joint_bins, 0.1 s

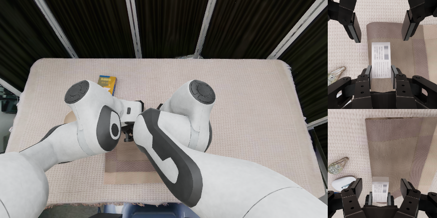R joints 25 -1 1 -141 32 144 41, 436 2 168, -2 34 -94, -100 -5 0, 61. L joints -17 -3 -1 -146 -36 145 56, 436 65 152, 1 -35 -94, -100 -1 -1, 28. Camera 243 -24 842, 38 0 -93, 5 -100 2

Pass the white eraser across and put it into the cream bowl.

126 121 126 128 125 122 128 255 134 127 133 128 141 124 135 0
